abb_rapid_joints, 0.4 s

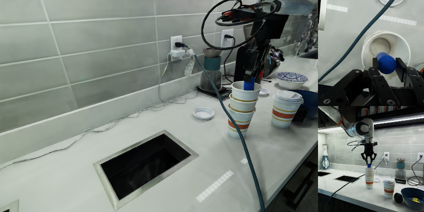R joints 12 7 2 -109 4 123 147, 597 163 225, 9 9 -99, 72 -69 0, 29. Camera 97 429 397, 89 4 -46, 1 -100 -6
MoveAbsJ [11.8,6.7,2.4,-109.1,4.0,122.5,146.6], vmax, fine, tool0;
g_MoveTo 28.7;

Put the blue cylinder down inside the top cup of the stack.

MoveAbsJ [12.3,11.5,2.4,-110.2,3.5,128.2,147.7], vmax, fine, tool0;
g_MoveTo 18.3;
